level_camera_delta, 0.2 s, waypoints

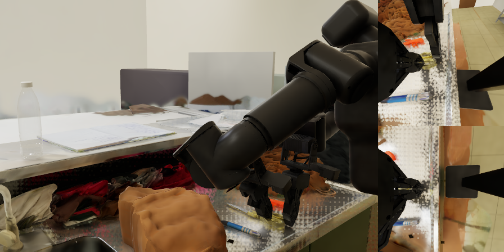R 320 503 1032, -11 99 -9, -74 -14 -66, 0. L 253 492 1052, 38 86 35, -64 52 -57, 0. Camera 520, 0 19 98, 100 -1 0

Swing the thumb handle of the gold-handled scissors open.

R496499505500500500500 L499509493497500501500
